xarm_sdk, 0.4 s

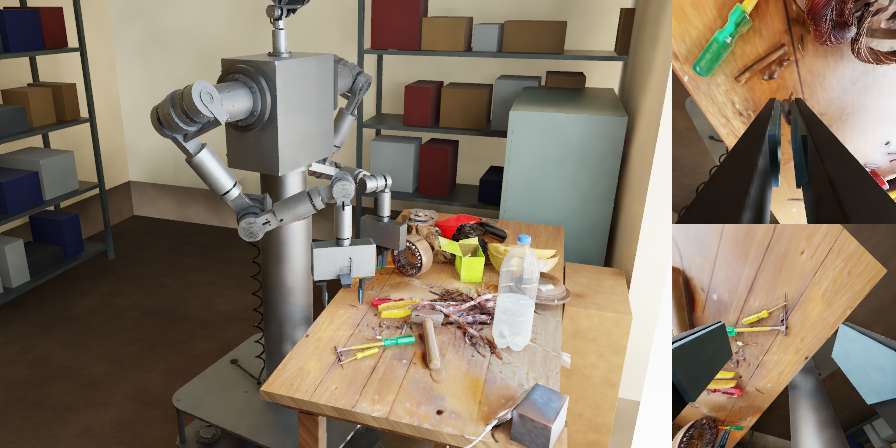R 327 -207 184, 0 0 -100, -76 -65 0, 82. L 191 303 61, 0 0 -100, 100 -8 0, 7. Base. Camera 994 -1390 879, -47 81 -34, 86 50 0
right.set_servo_cartesian([327.4, -206.7, 183.9, 180.0, -0.3, -49.5])
right.set_gripper_position(850)
left.set_servo_cartesian([191.0, 302.8, 60.6, -179.9, 0.2, 85.2])
left.set_gripper_position(69)
base.move(0.0, 0.0, 0.0)

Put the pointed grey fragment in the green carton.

right.set_servo_cartesian([327.3, -206.8, 183.8, 179.9, -0.3, -49.5])
left.set_servo_cartesian([264.3, 296.6, 131.3, -179.7, 0.4, 61.4])
left.set_gripper_position(33)
